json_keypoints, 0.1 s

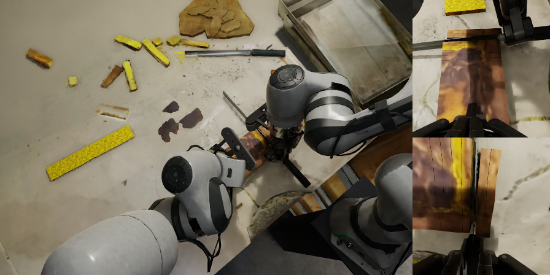R 268 -261 51, -31 0 -95, 3 -100 -1, 17. L 345 -134 57, -3 -49 -87, -100 8 0, 1. Camera 233 58 943, 24 -19 -95, -61 -79 0
{"right": {"points": [305.2, -261.7, 164.7, 267.6, -242.7, 50.8, 268.8, -279.8, 50.3]}, "left": {"points": [349.2, -75.8, 162.2, 334.9, -133.4, 57.3, 355.6, -135.0, 57.4]}}

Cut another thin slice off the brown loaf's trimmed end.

{"right": {"points": [297.0, -262.2, 178.4, 264.8, -250.6, 62.9, 265.3, -270.5, 62.5]}, "left": {"points": [348.0, -79.0, 163.4, 335.6, -137.9, 59.1, 356.1, -138.8, 59.1]}}
